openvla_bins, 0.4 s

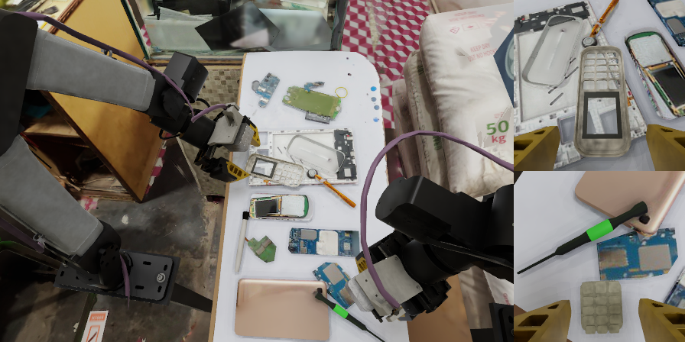R 186 178 486, -33 59 73, -50 -77 40, 49. L -16 -25 607, 81 43 39, -31 89 -33, 64. Camera 552, -8 -46 -88

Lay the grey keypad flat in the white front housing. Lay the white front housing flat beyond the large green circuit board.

128 128 128 128 128 128 131 128 128 128 128 129 128 171
